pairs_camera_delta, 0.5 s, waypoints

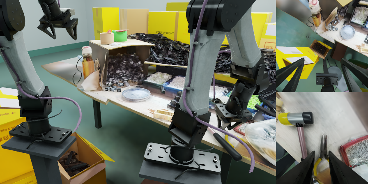R 317 129 709, -8 80 59, 98 -4 18, 33. L -300 -225 789, 11 63 77, 97 10 -22, 90. Camera 426, 0 -92 -40

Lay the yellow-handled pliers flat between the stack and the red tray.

R: position x=+4 y=+14 z=+9 rotation rx=+0.6 ry=+0.3 rz=-1.1 grip=-1
